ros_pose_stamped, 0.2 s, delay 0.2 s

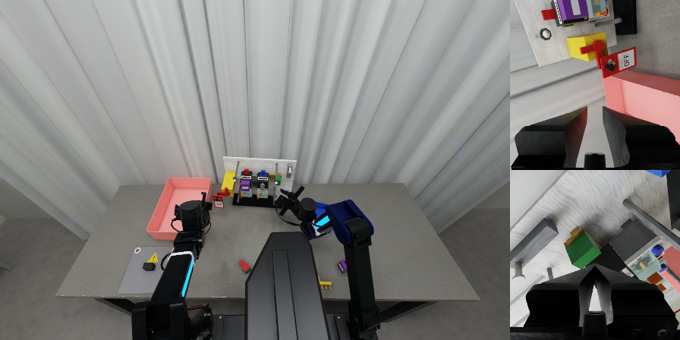R 522 -49 208, 89 46 -7, -34 55 -76, 0. L 376 272 302, 87 1 -50, -49 22 -85, 18. Camera -105 74 996, 70 1 -72, -1 -100 -1
right_pose: {position: {x: 0.5219, y: -0.0490, z: 0.2080}, orientation: {x: -0.454, y: 0.573, z: -0.131, w: 0.670}}
right_gripper: {position: 0.0000}
left_pose: {position: {x: 0.3764, y: 0.2716, z: 0.3018}, orientation: {x: -0.541, y: 0.675, z: -0.310, w: 0.395}}
left_gripper: {position: 0.0178}

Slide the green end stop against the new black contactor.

right_pose: {position: {x: 0.5392, y: -0.0791, z: 0.2192}, orientation: {x: -0.477, y: 0.501, z: -0.204, w: 0.693}}
left_pose: {position: {x: 0.3762, y: 0.2715, z: 0.3017}, orientation: {x: -0.541, y: 0.675, z: -0.310, w: 0.395}}
left_gripper: {position: 0.0172}
